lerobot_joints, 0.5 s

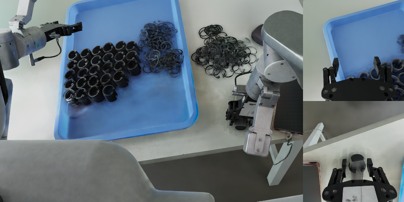R joints 48 69 -67 -108 -29 -48 64, 323 -257 29, -2 18 -98, 7 98 18, 40. L joints -15 14 6 -103 -19 60 1, 574 216 131, 82 -13 -55, -14 -99 2, 70. Camera -16 -192 703, 50 20 -84, 9 -98 -18
{"right_j1.pos": 47.9, "right_j2.pos": 69.0, "right_j3.pos": -66.5, "right_j4.pos": -108.5, "right_j5.pos": -29.5, "right_j6.pos": -48.3, "right_j7.pos": 63.7, "right_grip.pos": 57, "left_j1.pos": -15.0, "left_j2.pos": 13.6, "left_j3.pos": 5.8, "left_j4.pos": -103.4, "left_j5.pos": -18.5, "left_j6.pos": 60.3, "left_j7.pos": 0.7, "left_grip.pos": 100}

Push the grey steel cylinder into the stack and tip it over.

{"right_j1.pos": 48.5, "right_j2.pos": 68.2, "right_j3.pos": -69.1, "right_j4.pos": -107.7, "right_j5.pos": -31.3, "right_j6.pos": -47.5, "right_j7.pos": 61.9, "right_grip.pos": 0, "left_j1.pos": -15.0, "left_j2.pos": 13.6, "left_j3.pos": 5.8, "left_j4.pos": -103.4, "left_j5.pos": -18.5, "left_j6.pos": 60.3, "left_j7.pos": 0.7, "left_grip.pos": 100}
